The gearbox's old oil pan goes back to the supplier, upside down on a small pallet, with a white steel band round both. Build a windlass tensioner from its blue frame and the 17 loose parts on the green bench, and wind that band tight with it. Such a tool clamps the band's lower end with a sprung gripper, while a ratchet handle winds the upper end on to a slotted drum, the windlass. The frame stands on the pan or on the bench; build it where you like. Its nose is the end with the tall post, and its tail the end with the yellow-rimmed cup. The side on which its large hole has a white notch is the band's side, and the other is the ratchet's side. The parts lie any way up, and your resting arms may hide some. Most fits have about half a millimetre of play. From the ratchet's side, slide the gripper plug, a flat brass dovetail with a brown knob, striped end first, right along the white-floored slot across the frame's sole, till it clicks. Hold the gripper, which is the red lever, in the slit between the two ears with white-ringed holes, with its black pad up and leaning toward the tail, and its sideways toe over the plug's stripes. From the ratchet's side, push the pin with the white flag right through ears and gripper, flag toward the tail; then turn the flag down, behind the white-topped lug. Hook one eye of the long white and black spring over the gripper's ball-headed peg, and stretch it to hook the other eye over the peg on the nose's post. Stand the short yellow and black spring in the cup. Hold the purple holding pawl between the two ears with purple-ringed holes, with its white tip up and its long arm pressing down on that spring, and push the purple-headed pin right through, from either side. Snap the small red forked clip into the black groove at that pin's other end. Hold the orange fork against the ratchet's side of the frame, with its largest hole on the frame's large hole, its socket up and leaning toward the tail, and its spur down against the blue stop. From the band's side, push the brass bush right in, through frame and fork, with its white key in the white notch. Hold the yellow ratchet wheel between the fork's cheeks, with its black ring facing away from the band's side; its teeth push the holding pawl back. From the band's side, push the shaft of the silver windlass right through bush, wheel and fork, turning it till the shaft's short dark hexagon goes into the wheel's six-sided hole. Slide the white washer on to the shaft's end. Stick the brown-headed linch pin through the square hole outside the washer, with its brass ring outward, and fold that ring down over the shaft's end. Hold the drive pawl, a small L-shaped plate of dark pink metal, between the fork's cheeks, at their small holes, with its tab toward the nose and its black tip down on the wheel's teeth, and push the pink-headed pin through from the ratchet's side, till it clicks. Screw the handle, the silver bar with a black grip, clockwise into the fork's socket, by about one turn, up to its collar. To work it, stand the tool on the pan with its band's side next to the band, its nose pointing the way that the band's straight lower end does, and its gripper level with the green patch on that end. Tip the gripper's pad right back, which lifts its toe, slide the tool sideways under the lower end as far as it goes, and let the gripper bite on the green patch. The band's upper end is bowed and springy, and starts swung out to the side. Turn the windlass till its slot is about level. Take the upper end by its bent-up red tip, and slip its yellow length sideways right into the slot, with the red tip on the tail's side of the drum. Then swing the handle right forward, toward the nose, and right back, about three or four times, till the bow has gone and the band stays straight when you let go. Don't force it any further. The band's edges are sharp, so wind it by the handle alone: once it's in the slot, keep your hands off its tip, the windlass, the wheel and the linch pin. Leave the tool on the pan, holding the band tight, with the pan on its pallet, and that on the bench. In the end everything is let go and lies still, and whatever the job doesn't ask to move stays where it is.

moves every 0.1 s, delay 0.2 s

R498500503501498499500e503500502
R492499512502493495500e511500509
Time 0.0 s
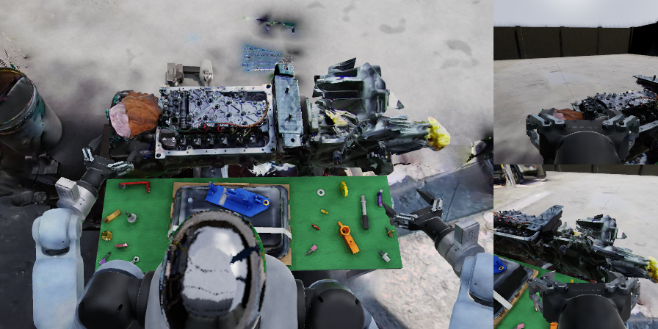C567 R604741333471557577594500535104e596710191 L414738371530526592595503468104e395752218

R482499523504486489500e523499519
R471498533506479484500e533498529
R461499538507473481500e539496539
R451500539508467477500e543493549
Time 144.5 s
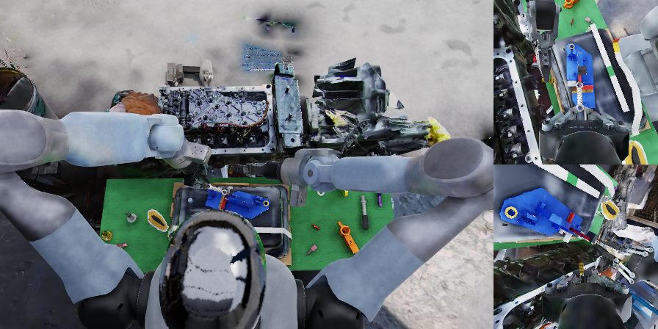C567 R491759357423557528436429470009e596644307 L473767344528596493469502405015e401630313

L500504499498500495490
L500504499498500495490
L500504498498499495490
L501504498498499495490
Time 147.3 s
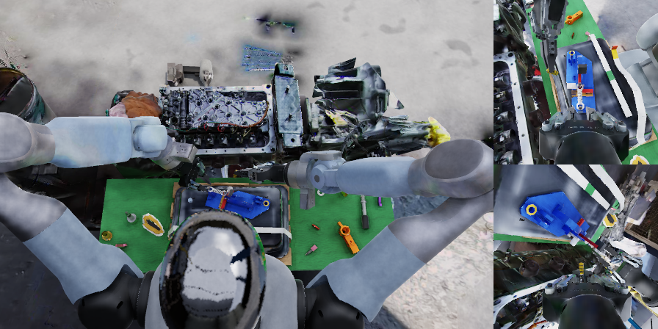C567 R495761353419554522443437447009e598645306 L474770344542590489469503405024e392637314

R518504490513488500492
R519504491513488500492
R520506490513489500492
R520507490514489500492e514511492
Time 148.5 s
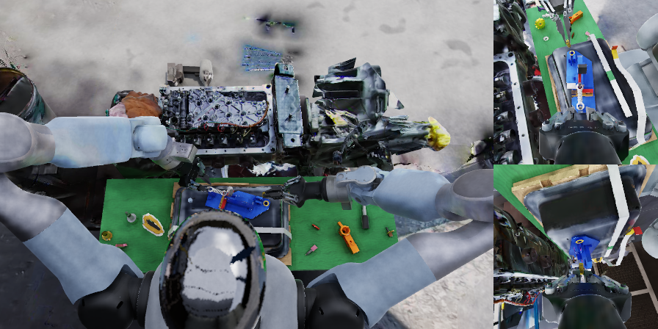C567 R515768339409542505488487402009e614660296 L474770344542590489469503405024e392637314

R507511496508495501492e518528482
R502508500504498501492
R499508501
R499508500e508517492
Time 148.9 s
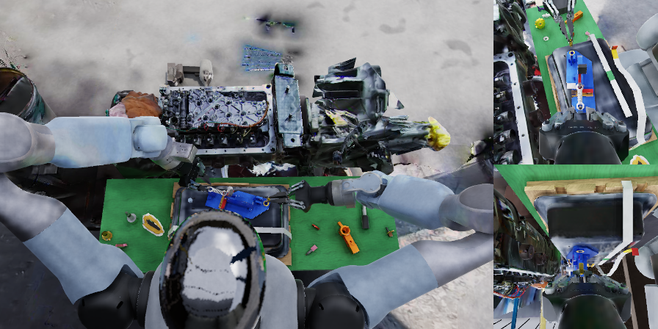C567 R518772337408539503497499400009e619669292 L474770344542590489469503405024e392637314

R499507500e511521486
R499505501501500501492
R499505501
R499506500e506514492
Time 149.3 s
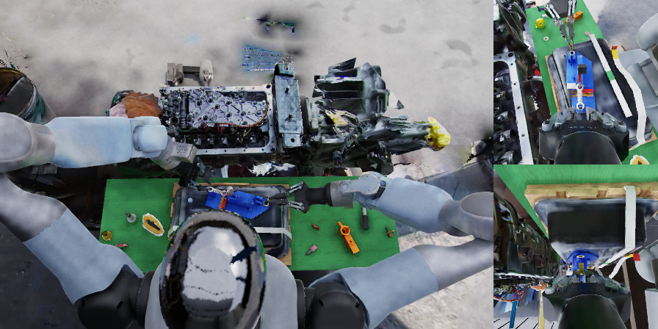C567 R517775337408539502498500400009e622675290 L474770344542590489469503405024e392637314

R499506500e507517488
R500503500
hold
hold
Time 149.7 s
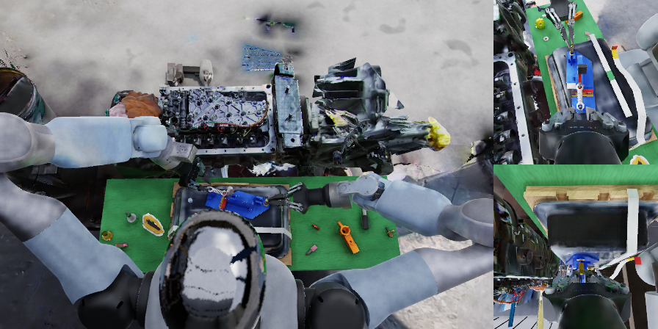C567 R517777337408538502498500400009e623679288 L474770344542590489469503405024e392637314

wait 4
R499502500
R498504501501500500492
R499503501e502507496
Re503506494
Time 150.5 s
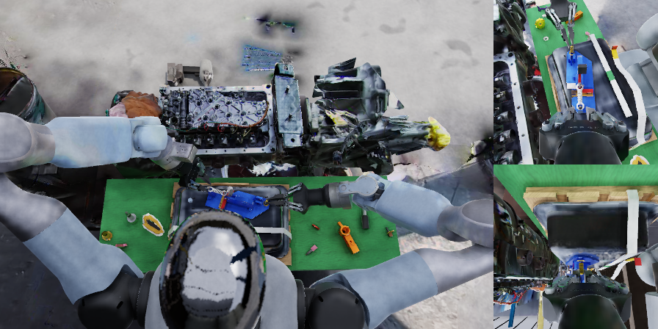C567 R517778337408539502498500400009e623680288 L474770344542590489469503405024e392637314

hold
hold
R500501500
R500502500
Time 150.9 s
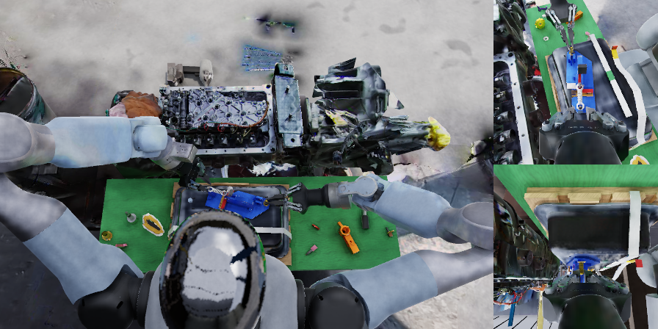C567 R517778338408539503498501400009e624681287 L474770344542590489469503405024e392637314

R499503500
R499503500e503510493
R499503500e504512491
R500500500
R500500500
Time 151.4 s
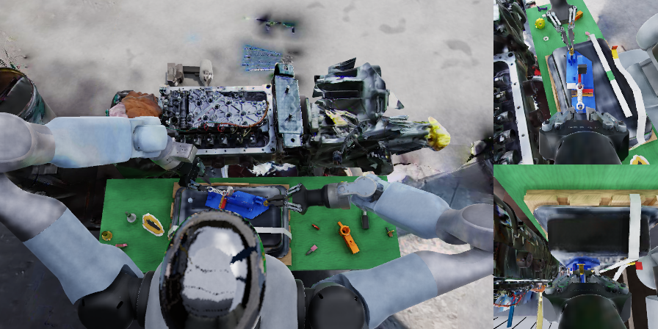C567 R517780337408539503498501400009e624683286 L474770344542590489469503405024e392637314

hold
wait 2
R500500500500500500514
R500500500500500500510
R500500500500500500507
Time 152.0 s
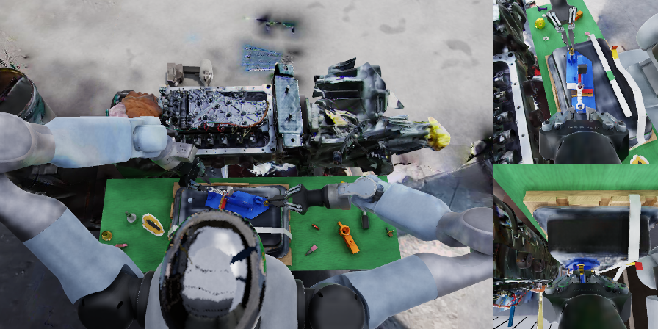C567 R517780337408539502498501400010e625684285 L474770344542590489469503405024e392637314

hold
hold
hold
hold
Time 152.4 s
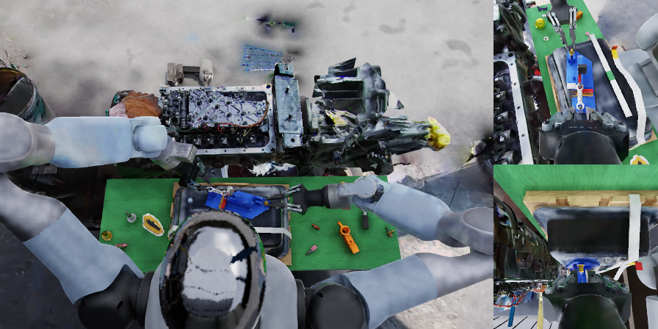C567 R517780337408539502498501400017e625684284 L474770344542590489469503405024e392637314

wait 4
R508496500 L499497500
R516493499 L498494500
R519494502497503497500 L497493501
R517496502494506494500 L497493501
R511496501491508491500e506500472 L497493501
R506498500488509490500e505501475 L497493502
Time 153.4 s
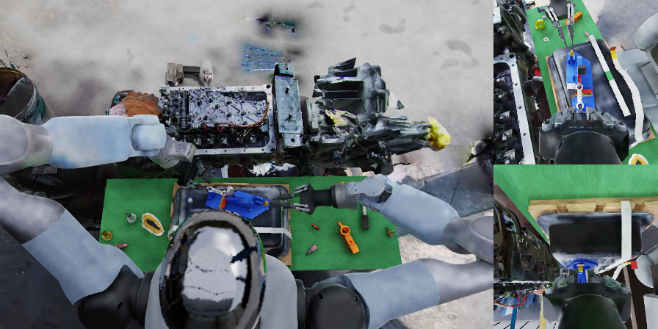C567 R524779338410544504494496400017e627684278 L473767344542590489469503405024e392636312

R502497501488509490500 L495495499499498500500
R502498501489509490500 L493497498498497500500
R503498501489510490500 L491498496497497500500
R504498500489511490500 L491498495497496500500
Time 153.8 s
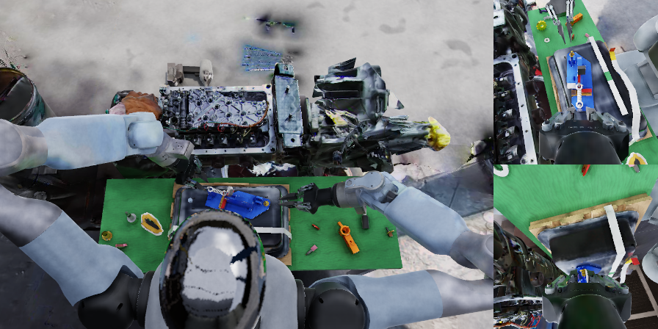C567 R528780338420559507478481404017e628683270 L471765344542590489471501404024e390635310

R504498500490511490500 L492497496497496501500
R504498500490510490500 L492497495497496501500
R504498500490511491500 L492499495497495500500
R505499501491512491500 L491502493497495500500
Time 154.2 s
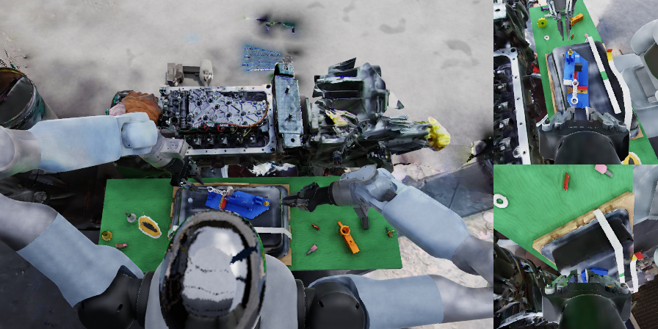C567 R531781338432573509458471414017e629683267 L468764342542590487475497403024e388635307

R505499500491512490500 L490503492496495501500
R505499500490512490500 L490502492496494501500
R505498500491512491500 L490502493497494500500
R506499500492513491500e495481516 L491503492497494500500
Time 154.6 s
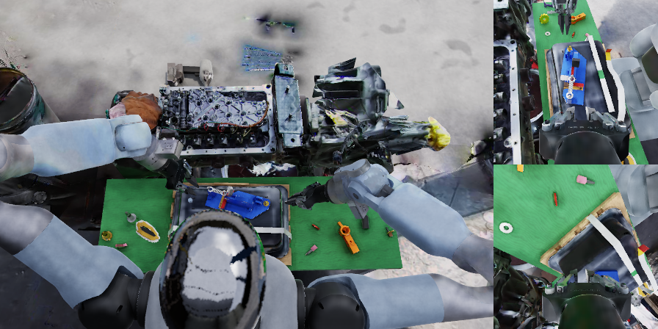C567 R534782339445583509438467429017e628680269 L465765339542590486483492402024e385635305

R506499500492513490500e493475519 L491504492496494501500
R509499500492513489500 L490504493496494501500
R508499500492514491500 L490503493497494501500
R507499500493514491500e486468523 L490503493497494501500
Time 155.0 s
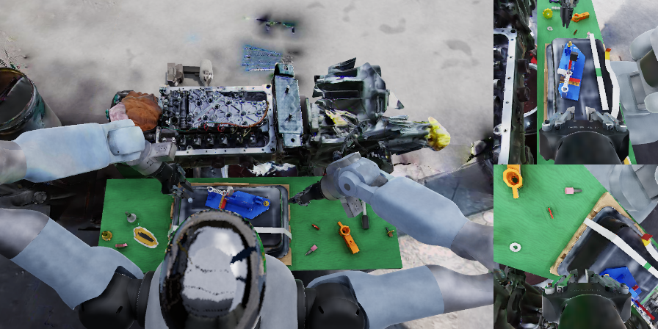C567 R538782340460591509420470448017e625672276 L461766336543589485491488401024e383635302

R508499501494514491500e481460527 L491504493497494501500
R511499501494514490500 L490504493497493501500
R511499501494515490500 L490504493497493501500
R510499501495516491500 L490504493497494502500
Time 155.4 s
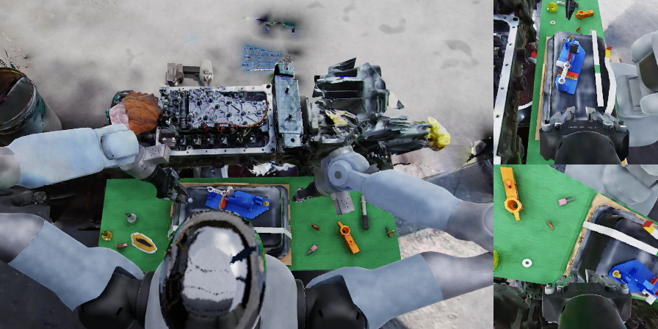C567 R542782340474596507407477470017e619661285 L457768333543589485499483401024e381636299

R511499502496516491500e477471520 L489505493498494502500
R511499502496516491500e475472521 L489505493498494502500e490505491
R513498503496516491500 L490505493497494501500
R513498503497517492500 L491505494498494501500
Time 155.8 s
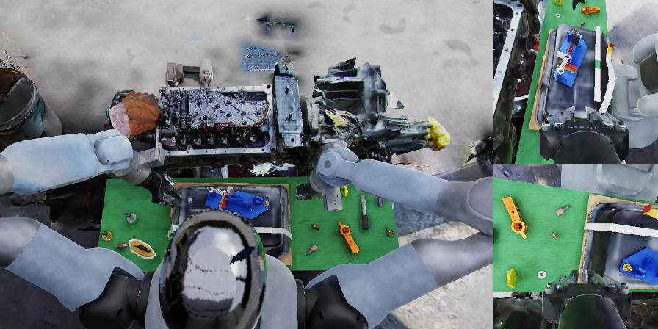C567 R546781340488599504401488495017e611651293 L453769330541590485508480402024e378636296

R512498503498517491500 L489505494498493502500
R511498503498517491500 L489505493497494502500
R511498503499517492500 L489506493498494502500
R512498503499517493500 L488506493498494502500
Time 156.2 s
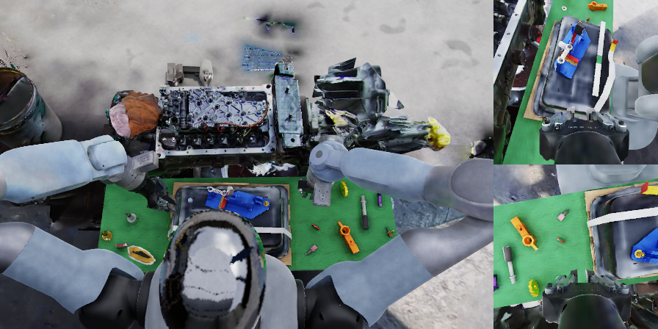C567 R551781341502600502402501521017e603645299 L449771328541590485517477404024e376637293

R512498502499517493500 L489506492498494502500
R512498503500518493500 L488506494498493502500
R510498502501517494500 L489505493498494502500
R509498502501514495500 L491505495498495502500
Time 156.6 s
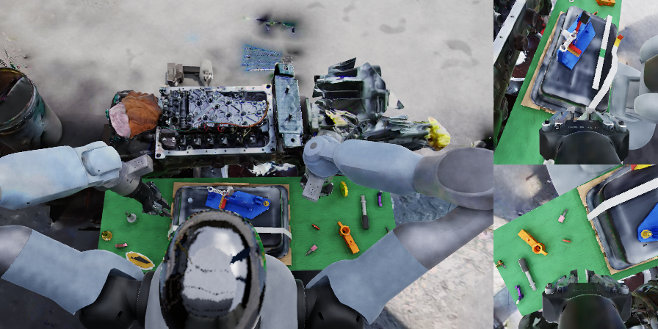C567 R556780342512599499412511545017e599642303 L445774325539591487526475407024e374637291

R507499501500511496500 L493504496499496502500
R503500501500505498500 L496502497
R502500501501504498500 L497502497499498501500
R503499501501506498500 L496502498
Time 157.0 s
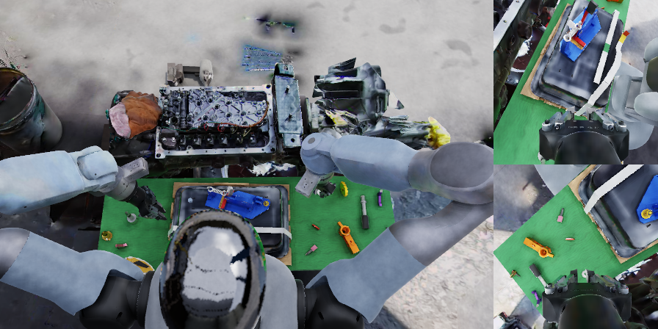C567 R559779343518598498420516558017e596641305 L442775323537592487531475408024e374637289

R504499499501506498500 L495503498499498501500
R504499500501506498500 L495503498500497501500
R504499499500507498500 L495503498500497501500
R503500500500506498500 L496502497
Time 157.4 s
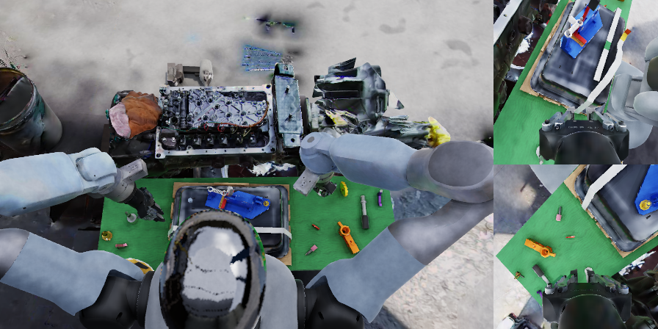C567 R561779343521598498426517565017e596641305 L440776323536592488534475409024e374637288

L498501499
Re503503499 Le503497502
Re504503498 Le503497502
hold
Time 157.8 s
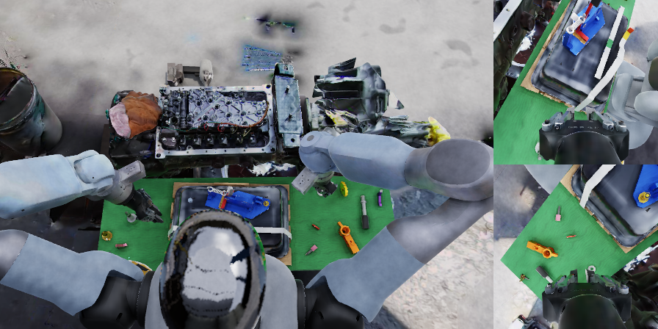C567 R562779343523597497430518569017e595641306 L439776322537592488535474410024e374637288

hold
hold
R505499501502507498500 L495503496499497501500
R511498502503515495500 L490506494498495502500
R514497501504518495500 L487506493498494503500
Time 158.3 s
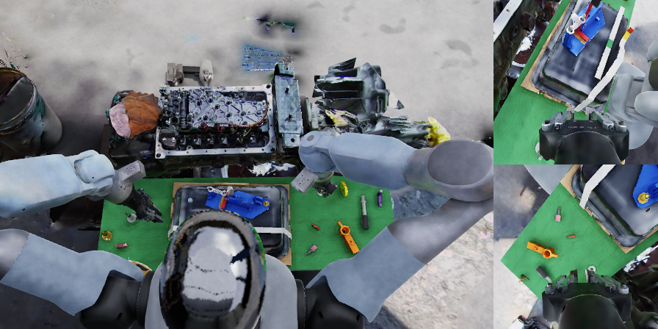C567 R563779343523597497433518572017e596642306 L439777322536592488537474411024e374636288

R514498502504518495500 L487506494499494503500
R514498501505518495500 L487506493499494503500
R514498501506518496500 L487506493499494503500e504495499
R514499500506518497500 L487506493499494503500e506494501
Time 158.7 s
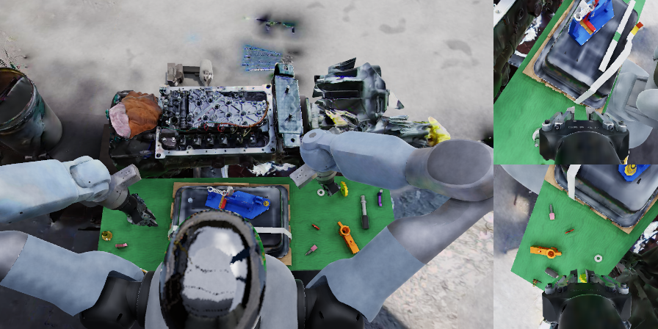C567 R569778344530595497456517588017e596642306 L433780319533594489545474414024e374635286

R514498500506518497500e499496497 L486506493499495504500
R514498501507517497500e497493497 L486507493498495504500
R516497503508517496500 L486507493498494504500
R515499500508518497500 L485507493499494504500
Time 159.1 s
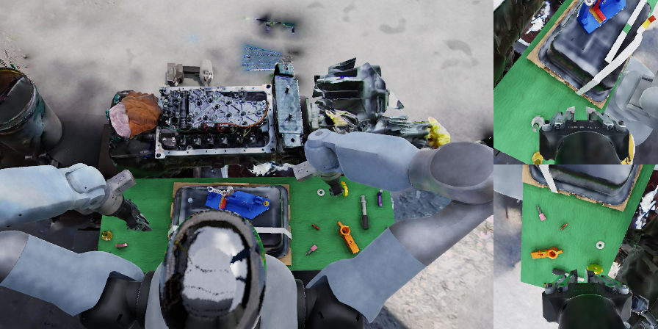C567 R574777345533594497481509598017e595640305 L428782316529595490553475419024e376634286

R515498500508517498500e461467503 L486506492499495504500
R519497501509516497500 L486506492499495504500
R519498500509516498500 L485506493499495504500
R517500497509516499500e485486496 L485506492499494504500e506495503
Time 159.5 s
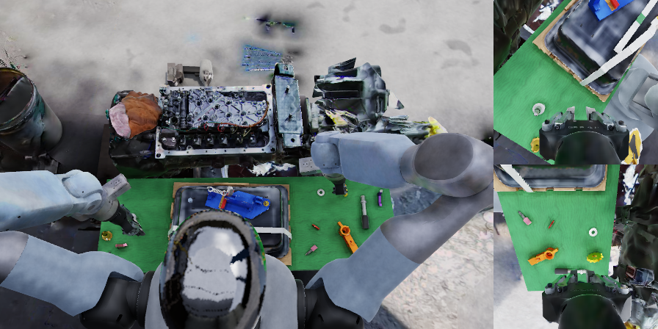C567 R580777346535594501508497600017e587632305 L422785313525596490560477424024e376633286

R517500498510517500500e488488495 L485506493499494504500e506495504
R516501498510516501500 L485507491499495504500
R516502498510516501500 L485507491499495504500
R514503496510516502500e507498490 L485507491499495504500
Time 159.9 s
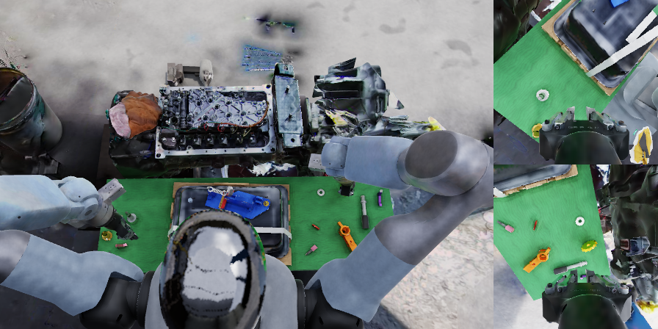C567 R587777346535593506531483593017e583628303 L416788311520598491567480429024e377632286

R515503497510516502500e503496491 L485507492499495504500
R515503497511515503500 L485507491499495504500
R514504497511515504500 L485507490499495504500
R513506495511515506500e505498489 L485506490499495504500
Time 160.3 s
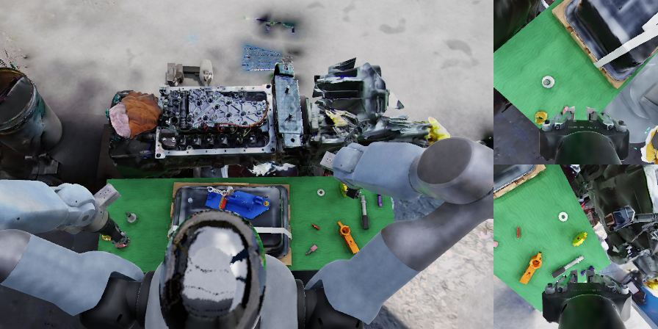C567 R593779347534593512552470580017e587628299 L410790308515599492573484434024e377632286

R513507497512515506500e498495494 L485506490499495504500
R517506495511515505500 L485506490499495504500
R514508494511514506500 L486507490499495504500e502501505
R513508495511514507500e519507483 L486507491499495504500e501501506
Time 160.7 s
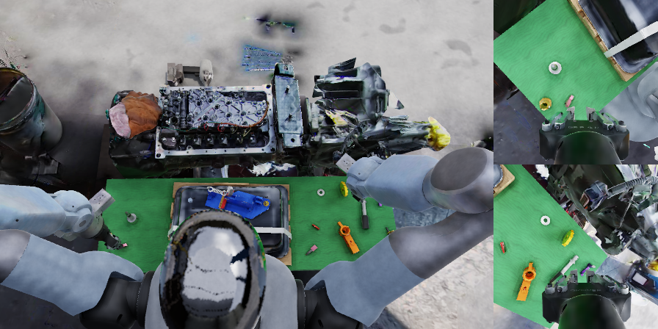C567 R599781346530593521571464561017e593629293 L403793304509599492579488440024e377633287

R512509494511514508500e519508482 L484506490499496504500
R514510495512514509500 L484506491500496504500
R513511494512514510500 L484506491500495505500
R514512494511513510500 L486506490499495504500
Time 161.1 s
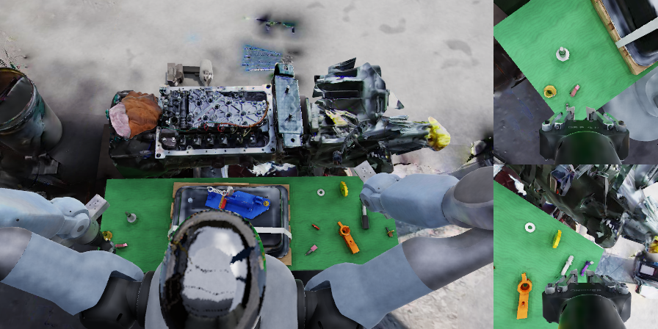C567 R604785345524592531585465539017e602633286 L397795301503600492583492445024e377633288

R514512495511512510500 L486506490499496504500
R515513495511512511500 L485506491499496504500
R514514495511512511500 L485506492499496504500
R515515495511511511500 L489508495500497503500
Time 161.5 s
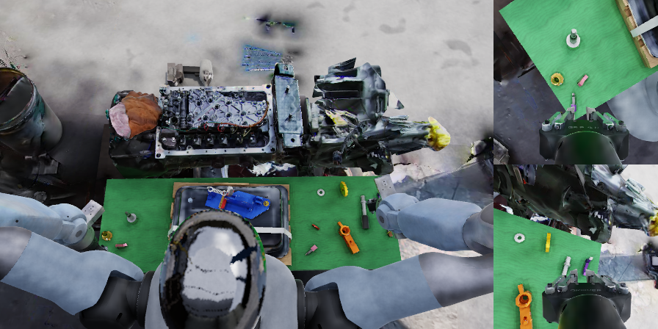C567 R609790343516589542595475518017e611641276 L391797297498600490587497450024e376635289

R515516495511511512500 L494509497
R516516495511510512500 L497510498
R514514495509508511500 L497509499500499501500
R512511495506506508500 L498507500
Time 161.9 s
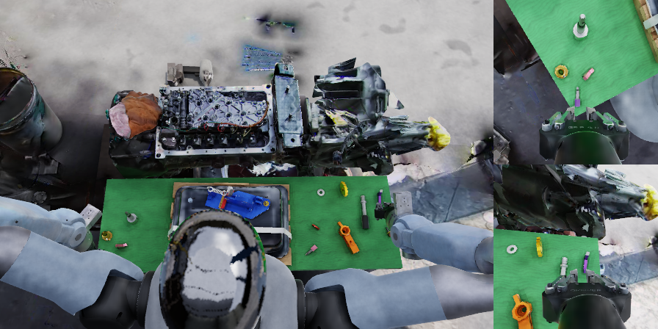C567 R613797342507584554600491501017e618649269 L388801295495599490588499452024e374637290

R509509500504504503500 L499505501
R505509502 L498504501
R501508503501501501500 L498503501
R501506502 L499503501
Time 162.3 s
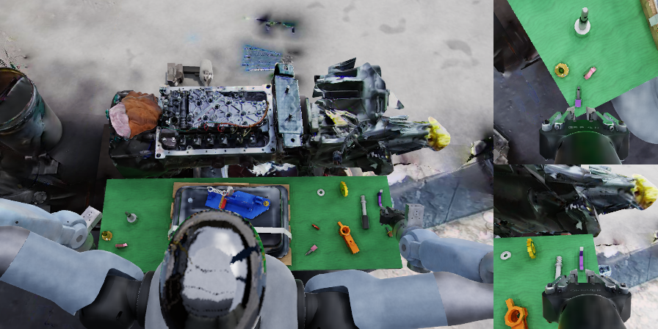C567 R616801341504581559600498495017e622655265 L388803294495599490588500453024e372640290

R501505502 L499502501
R501505501 L499502501
R502505501 L498502502
R502506501 L498503501
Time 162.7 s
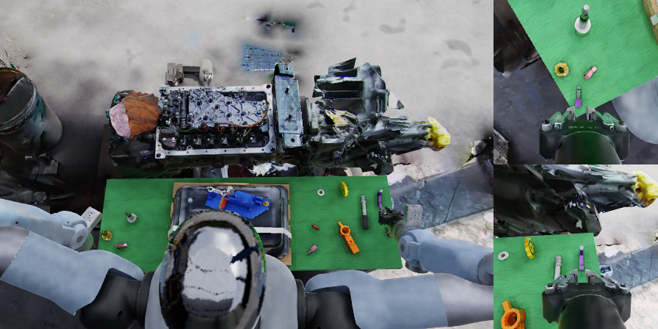C567 R616803342504580559600499495017e623658264 L388803294495599490588500453024e372641290

R501504502501501501500 L499502502
R501502501 L500501502
L499501502
hold
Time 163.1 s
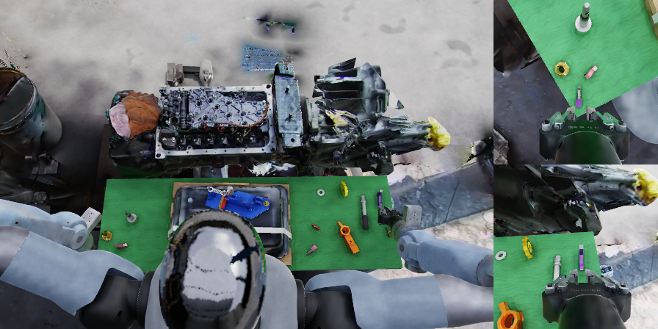C567 R617805342503580560600500495017e624660264 L388804294495599490588500453024e371641290

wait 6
R500501501 L500502500
R500503503 L500504500500501501500
R500504504 L500505500
R501503503 L501504500
